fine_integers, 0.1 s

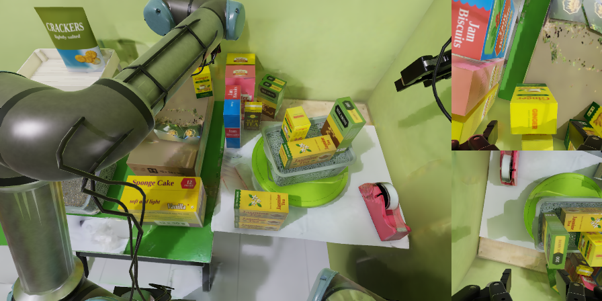R 462 -313 424, 38 11 -92, -24 97 2, 57. L 759 187 242, 14 4 -99, -26 97 0, 87. Camera 73 37 771, 53 6 -85, 5 -100 -4
46238,-31339,42449,-3288,27187,898,5724,75858,18677,24154,-3940,29750,288,8704

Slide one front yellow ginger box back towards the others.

46237,-31337,42436,-3286,27173,892,5680,75947,18798,23958,-3932,29747,292,8760
